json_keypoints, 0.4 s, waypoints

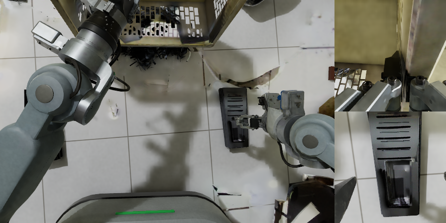R 297 -334 146, 14 1 -99, 5 -100 0, 93. L 588 -5 435, 85 -49 -17, 19 0 98, 3. Camera 293 14 886, 3 -11 -99, -1 -99 11
{"right": {"points": [280.4, -335.3, 264.4, 294.6, -277.5, 145.8, 299.8, -390.3, 145.3]}, "left": {"points": [485.1, 53.8, 455.5, 589.7, -5.3, 446.3, 585.3, -5.2, 424.1]}}

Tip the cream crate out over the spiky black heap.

{"right": {"points": [280.6, -335.4, 264.4, 294.8, -277.0, 145.9, 300.1, -390.8, 145.3]}, "left": {"points": [431.8, 54.3, 486.7, 526.3, -4.4, 440.5, 515.8, -4.4, 423.5]}}
